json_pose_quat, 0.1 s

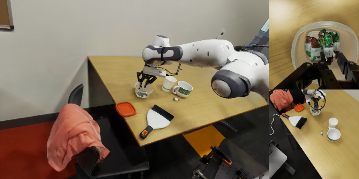R 753 -176 78, 0 0 -100, 67 75 0, 29. Camera 295 649 666, 43 -70 -56, -70 -66 28
{"arm": {"position": [0.753, -0.176, 0.078], "rotation": [0.001, -0.357, -0.934, -0.001], "gripper": 0.029}}

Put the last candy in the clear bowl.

{"arm": {"position": [0.745, -0.179, 0.122], "rotation": [0.001, -0.339, -0.941, 0.000]}}
